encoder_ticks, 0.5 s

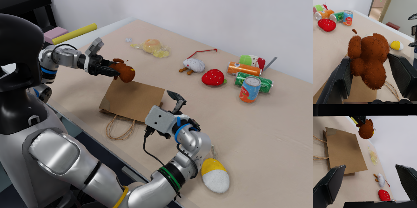R joints -31 -53 -1 17 34 -42 76, 295 -147 170, 34 93 -11, 59 -12 80, 81. L joints -37 38 16 -24 -66 72 -16, 318 69 170, 56 -80 -19, -75 -60 28, 48. Camera -70 -476 640, 53 50 -69, 69 -72 0
1696,1440,2035,2244,2431,1575,2908,81,1622,2477,2225,1772,1293,2872,1862,48

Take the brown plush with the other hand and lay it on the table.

1702,1402,2075,2260,2455,1552,2881,81,1847,2613,2454,1764,1262,2869,1927,6
